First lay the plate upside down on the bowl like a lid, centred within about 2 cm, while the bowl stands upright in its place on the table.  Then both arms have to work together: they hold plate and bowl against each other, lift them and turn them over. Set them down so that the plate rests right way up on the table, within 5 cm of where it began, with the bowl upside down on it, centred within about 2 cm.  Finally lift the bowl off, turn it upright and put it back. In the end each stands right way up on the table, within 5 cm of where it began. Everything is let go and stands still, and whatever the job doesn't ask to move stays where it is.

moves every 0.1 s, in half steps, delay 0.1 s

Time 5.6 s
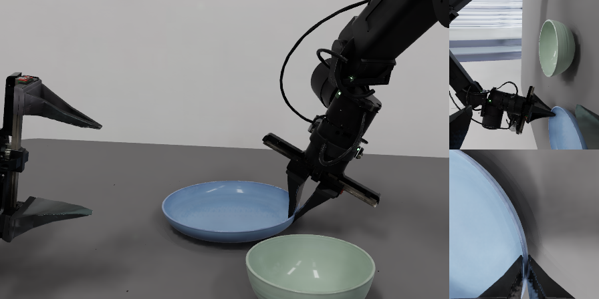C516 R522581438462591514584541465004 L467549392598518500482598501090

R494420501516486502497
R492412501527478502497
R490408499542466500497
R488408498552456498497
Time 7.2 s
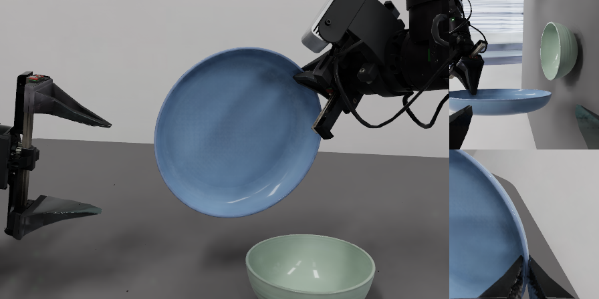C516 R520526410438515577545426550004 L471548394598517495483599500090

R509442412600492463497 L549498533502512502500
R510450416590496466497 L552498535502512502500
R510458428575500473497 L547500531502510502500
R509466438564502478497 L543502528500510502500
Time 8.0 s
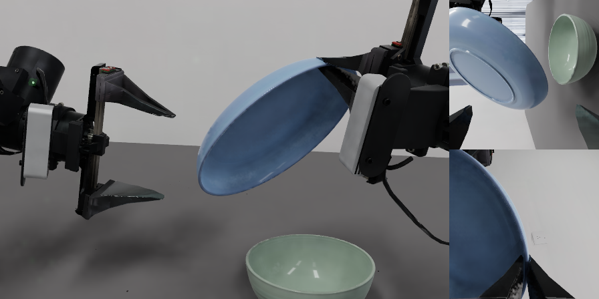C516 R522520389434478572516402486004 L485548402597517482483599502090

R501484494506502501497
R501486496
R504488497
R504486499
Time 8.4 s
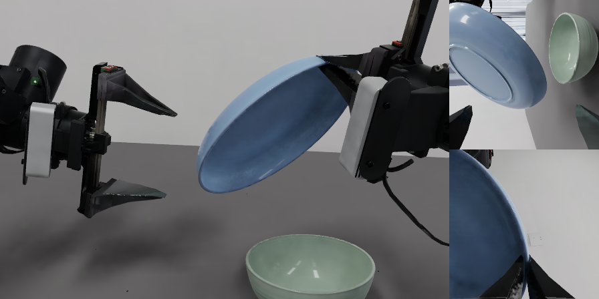C516 R522519388434478572516402485004 L485548402597517482483599503090

R504488499
R504490499
R502492498
R500496498
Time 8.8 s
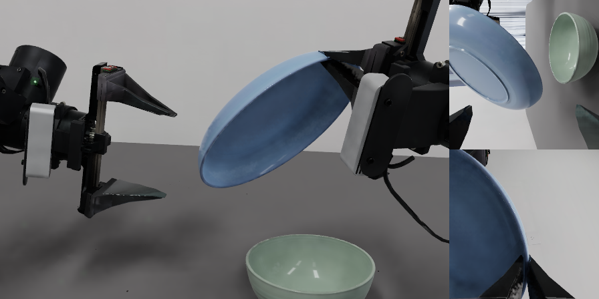C516 R523518388435476572516403483004 L485548402597517482483599503090

hold
hold
hold
L513500504498504498500
L523500507497508494500
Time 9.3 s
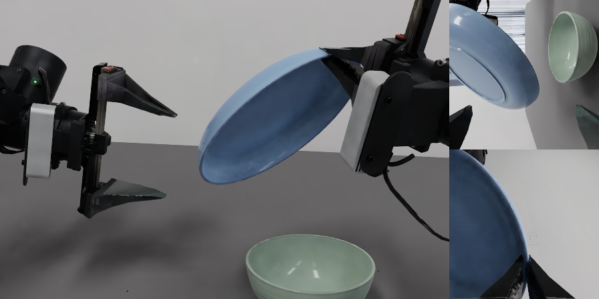C516 R522518388435476572517403483004 L486548403597517482483599504090

L550496507496516488500
L570492508495522482500
L586486506495524481500
L589486503495524481500
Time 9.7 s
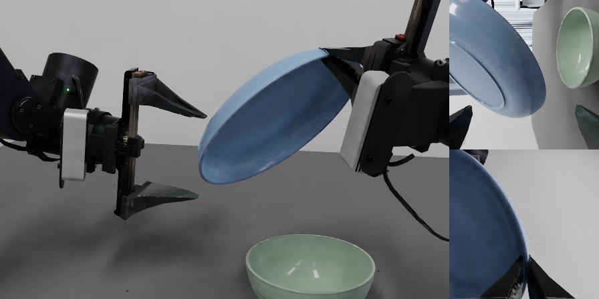C516 R522518388435476572517403483004 L498549405595509471491600502090

L572482495496518486500
L553480490495510493500
L531478491495504497500
L518482495
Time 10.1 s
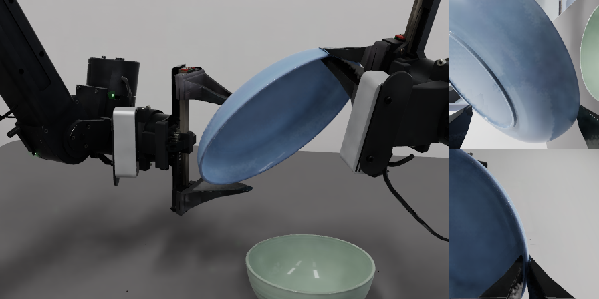C516 R522518388435476572517403483004 L509545404593502463498600501090

R502498500500498500514 L506490499
R502496498500498500507 L504492497
R507500491495494497517 L501498496
R512506486491492493511 L499504496500502502500
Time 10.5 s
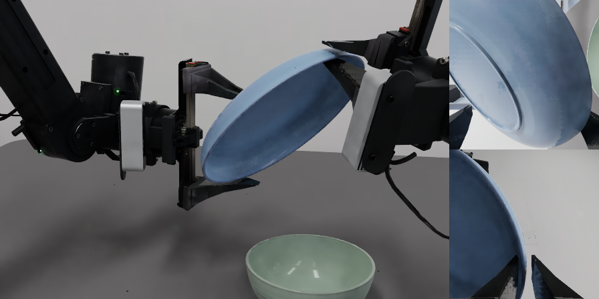C516 R523517388434476571516403482015 L509544404593502463498600500090

R515522482484490488521 L497514496
R517538479480486485515 L495520495501500504500
R519560479477484481521 L493524493
R519572477475480479514 L493528493503500504500
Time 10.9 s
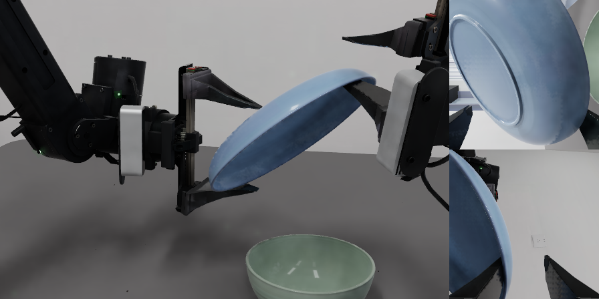C516 R528521385429488570508401491042 L509547403593504463496600500090

R519584477476478477521 L493532493503502504500
R517594479476478477515 L495536491503502506500
R514602484479478479522 L494542489503502508500
R510604488479478479515 L494542489506502511500
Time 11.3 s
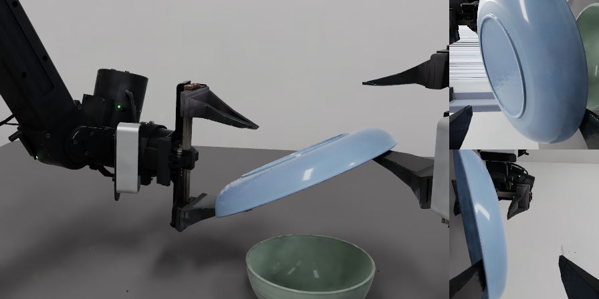C516 R533537383423507563494400504068 L508553402592508463493600502090

R505602491483478480521 L496544486506504513500
R501596494487480482514 L498544484508506515500
R499590496492482485508 L499542482509508517500
R498584498494482487500 L499544482509510519500
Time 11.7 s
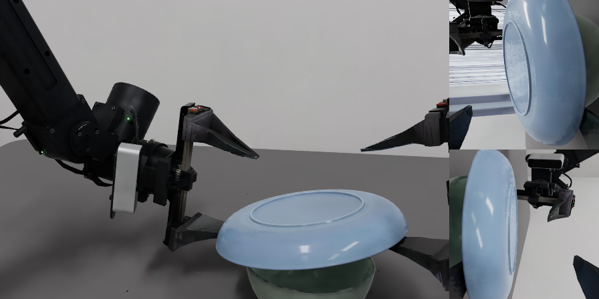C516 R535556383419524554481403515089 L507561400590518461483598507090

R498568498497484490500 L499542482509510517500
R496556501497486492500 L497540482509508517500
R496540501499490492500 L498534484506508515500
R496528499499492492500 L500530488506508513500
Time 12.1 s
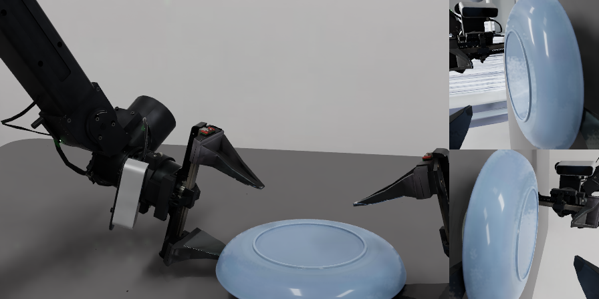C516 R535567383417532546473405516089 L507568398586530458473595513090

R495518497497494494500 L501524490503506510500
R493516495493496497500 L501518492503504508500
R495512493494498499500 L501510494503504506500
R495506493494498501500 L499508494
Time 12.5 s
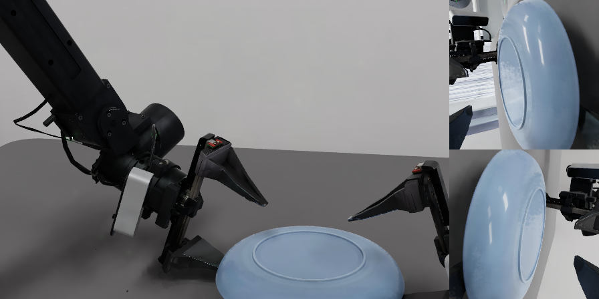C516 R534570384418536545468407516089 L508571397583536457469593517090

R495504493494498503500 L499506494
R495502493495498505500 L499504496
R497502492495498505500 L499504496
R497502492497498505500 L499502496
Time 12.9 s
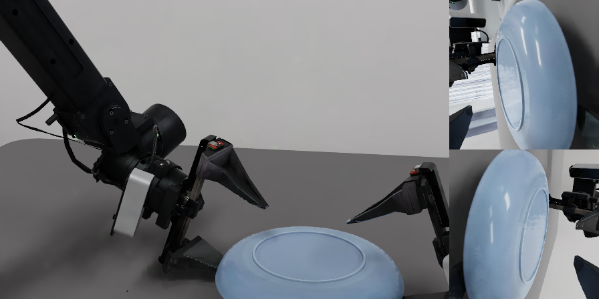C516 R534570384418537544467407516089 L508571397583536457468593517090

R497500494
R497498494
R497498496
hold
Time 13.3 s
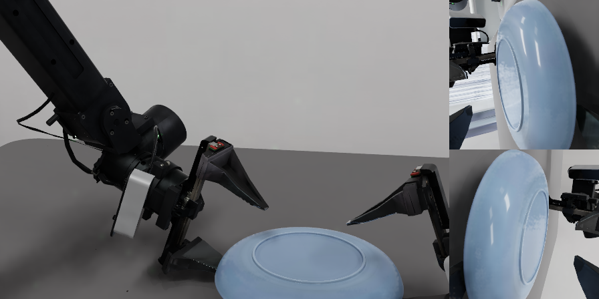C516 R534570383417536544469407517089 L508571397582536456468593517090

hold
hold
hold
R489508506497500496500 L513508494501500504500
R479518511495502491500 L524516486503500508500
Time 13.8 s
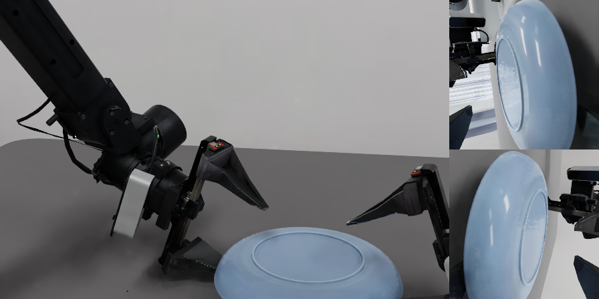C516 R532571383417536542468407517089 L509572396581537456467593517090

R479524519494504489494 L530520487506498511494
R485524522494506487494 L529518492506498511494
R487520522494504489491 L526516496505496509491
R489516520494504489494 L522512497505498509494
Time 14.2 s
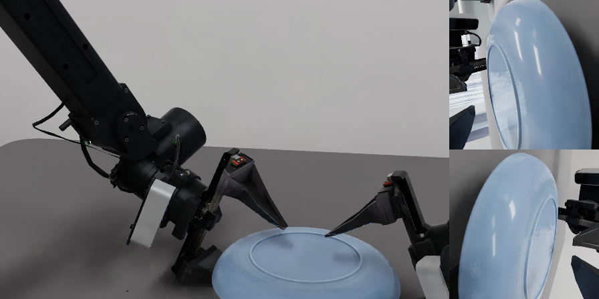C516 R529574385419542541463409520082 L513575393579543457462590520083

R492514517495504491493 L518510497505498507493
R494512515497504490495 L514510498503498508495
R498510512497504492493 L510510499501498508493
R499508510499504492495 L506506501503498506495
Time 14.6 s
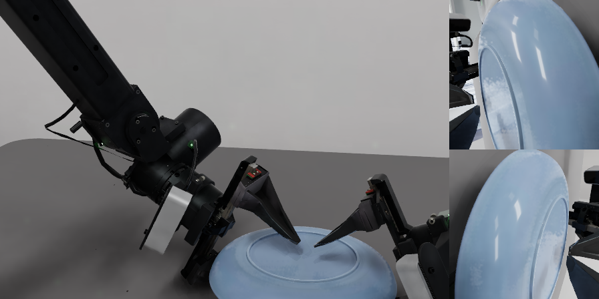C516 R527577387421547540458412523074 L516577392577548458458588523074

R503504508499502494493 L502502502503498506493
R505500505499502494495 L500498502503498504495
R505498503499502496490 L499494504500498502489
R505498503501502496492 L499490504500500500491
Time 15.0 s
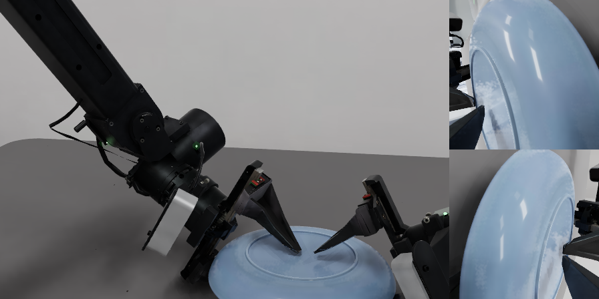C516 R527577387423550539456414525065 L516578392576551459455586523066

R505494503502500500488 L499490504500500498488
R505492503504500501488 L499492504499500496494
R503488504507500505488 L499490504499500494494
R500486502507500509494 L497486505497500492494
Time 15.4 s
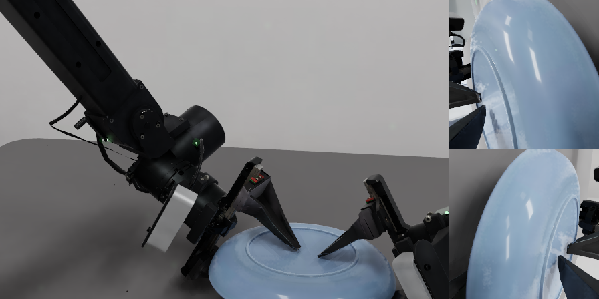C516 R528577387423550540456413525060 L516577392576550459456587523066

R501482504508500511494 L497482505494500489504
R501478504508500513494 L499480504494500487500
R499482504507500509504 L500484502495498491500
R499488504505498505500 L500490502497498494504
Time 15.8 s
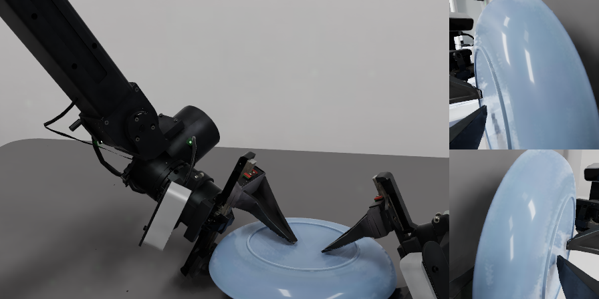C516 R528575387421545542461411523057 L515575393579545457460589521063

R499490504 L501492504
R499490504 L500492502
R497492505 L500492502
R496492503 L500494502
